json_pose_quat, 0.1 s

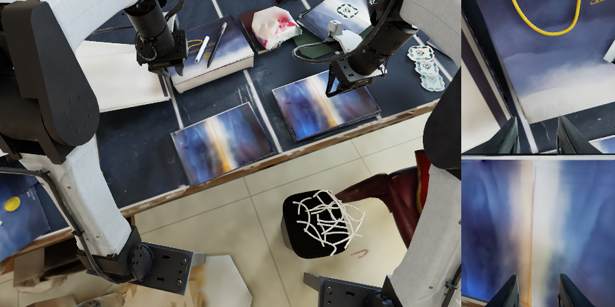R 435 -130 51, -6 28 -96, 51 -81 -27, 29. L 422 247 85, 8 3 -100, 27 -96 -1, 29. Camera 58 1 562, 34 15 -93, 17 -98 -9
{"right": {"position": [0.435, -0.130, 0.051], "rotation": [0.145, -0.952, -0.269, -0.011], "gripper": 0.029}, "left": {"position": [0.422, 0.247, 0.085], "rotation": [0.008, -0.990, -0.135, -0.041], "gripper": 0.029}}

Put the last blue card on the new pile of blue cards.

{"right": {"position": [0.423, -0.101, 0.057], "rotation": [0.121, -0.956, -0.264, -0.031], "gripper": 0.030}, "left": {"position": [0.390, 0.230, 0.098], "rotation": [-0.017, -0.985, -0.163, -0.060], "gripper": 0.030}}
